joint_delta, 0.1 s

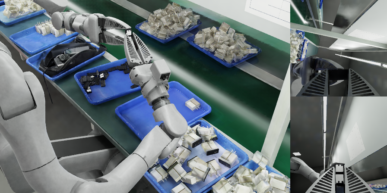R joints -88 -33 -6 -101 62 0 67, 452 -48 374, 22 86 47, 97 -16 -16, 17. L joints -20 64 138 -103 -159 43 -47, 456 -18 372, 17 -98 14, 18 18 97, 40. Camera -121 -813 910, 49 59 -64, 77 -64 -1

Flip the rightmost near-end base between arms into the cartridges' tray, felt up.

R500498500501502500501493 L503499499503500503496514
